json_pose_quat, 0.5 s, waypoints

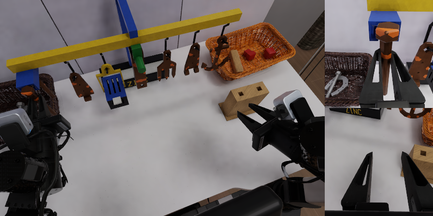R 219 -208 227, 89 18 -42, 20 -98 -1, 35. L 388 231 270, 100 -2 1, -2 -100 1, 11. Camera 89 50 655, 43 -16 -89, -34 -94 0
{"right": {"position": [0.219, -0.208, 0.227], "rotation": [0.056, -0.838, -0.080, -0.536], "gripper": 0.035}, "left": {"position": [0.388, 0.231, 0.270], "rotation": [0.011, 0.702, -0.005, 0.712], "gripper": 0.011}}

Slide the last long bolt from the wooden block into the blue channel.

{"right": {"gripper": 0.036}, "left": {"position": [0.391, 0.232, 0.271], "rotation": [0.011, 0.703, -0.006, 0.711], "gripper": 0.000}}
